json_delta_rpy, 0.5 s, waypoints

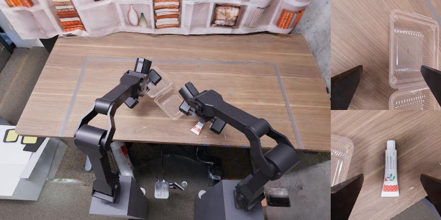R 303 -101 67, 29 -18 -94, -56 -83 -2, 86. L 436 156 70, 50 -2 -87, 62 -69 37, 86. Camera -90 43 826, 49 2 -87, 4 -100 0

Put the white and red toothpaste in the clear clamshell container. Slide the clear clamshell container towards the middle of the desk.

{"right": {"position": {"x": 8.1, "y": -5.4, "z": -20.8}, "rotation": {"roll": -0.4, "pitch": 0.4, "yaw": -0.2}, "grip": 0.72}, "left": {"position": {"x": 10.0, "y": -2.3, "z": -16.8}, "rotation": {"roll": 0.1, "pitch": -0.2, "yaw": 0.0}, "grip": 0.74}}
